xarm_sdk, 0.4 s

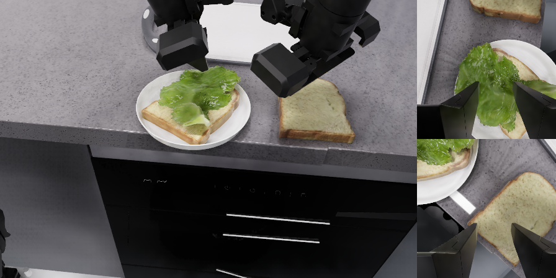R 271 -101 84, 21 11 -97, 70 -71 7, 35. L 304 46 94, 8 -40 -91, -99 -15 -2, 35. Camera -177 6 420, 69 3 -72, 8 -100 3
right.set_servo_cartesian([270.8, -101.0, 84.5, 175.9, -12.8, 45.1])
right.set_gripper_position(346)
left.set_servo_cartesian([304.3, 45.8, 93.9, -178.4, -24.3, -82.1])
left.set_gripper_position(347)

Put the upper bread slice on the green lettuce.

right.set_servo_cartesian([304.6, -195.7, 75.1, 175.5, -19.8, 79.0])
right.set_gripper_position(343)
left.set_servo_cartesian([308.4, -48.7, 82.4, -177.6, -21.3, -90.7])
left.set_gripper_position(346)
